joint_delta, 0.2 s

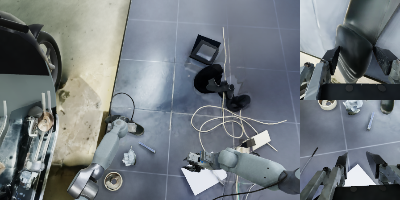R joints 27 24 -110 103 49 -1 -21, 343 -194 390, 12 56 -82, 97 -22 -1, 36. L joints 28 -82 7 -42 62 17 43, 638 162 217, 44 5 -90, -90 7 -44, 59. Camera 79 -36 1670, 45 1 -89, -1 -100 -2

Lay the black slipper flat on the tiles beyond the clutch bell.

R500500500500500500500501 L500500500500500500500532
